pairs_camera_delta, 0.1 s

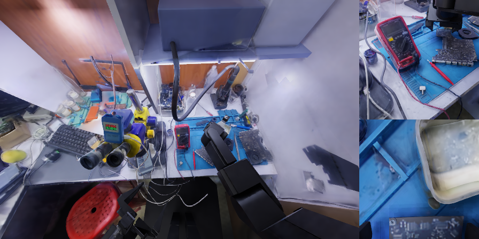R 213 83 683, 29 19 94, 73 59 -34, 71. L -89 251 377, 53 -52 68, 83 48 -28, 100. Base. Camera 654, 0 -51 -86

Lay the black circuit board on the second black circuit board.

R: position x=+0 y=+1 z=+1 rotation rx=-0.1 ry=+0.0 rz=+0.0 grip=-2 | L: position x=+0 y=+0 z=+0 grip=-1 | base forward=+0 left=+0 turn_left=+0.0
